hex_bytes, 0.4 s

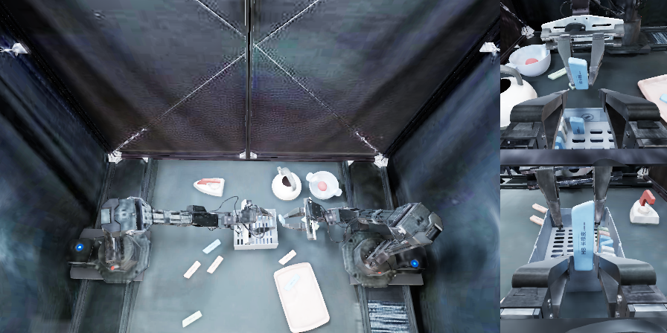R 142 1138 325, -95 31 -1, -1 1 100, 20. L 90 1119 317, 95 32 7, 5 6 -100, 35. Camera 1252, 1 90 44, 100 -1 0

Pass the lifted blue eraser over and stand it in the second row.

800800800800800800FFF8DB7F987178690A7775D7
